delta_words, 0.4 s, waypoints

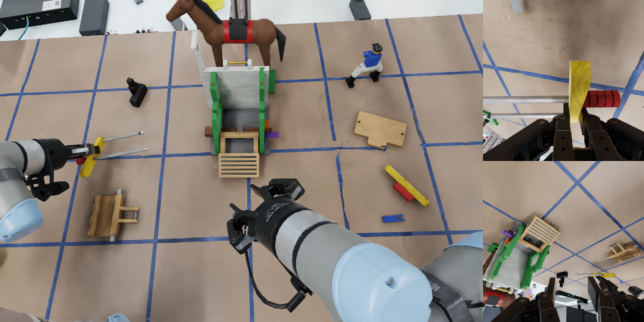R -19 522 156, -42 75 52, -73 7 -68, 43. L -438 730 363, 26 84 48, -95 30 0, 14. Camera 791, -5 91 40, 100 5 0

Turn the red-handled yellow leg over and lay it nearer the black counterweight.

R right 0 open 1 L left 66 down 11 away 22 tipaway 13 ccw 3 tipleft 13 close 13
